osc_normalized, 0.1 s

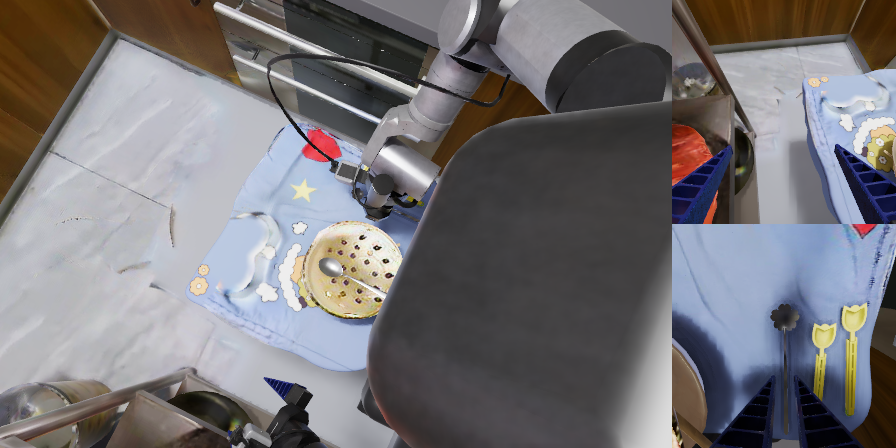R 183 -250 35, 9 1 -100, 3 -100 -1, 20. L 233 218 205, 79 -12 -60, -15 -99 1, 103. Camera 166 16 1093, 8 -17 -98, -90 -43 0

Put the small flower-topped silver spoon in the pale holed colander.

[-0.004, 0.005, -0.040, 0.001, 0.002, -0.013, 0.59, 0.000, 0.000, 0.000, 0.000, 0.000, 0.000, -1.00]
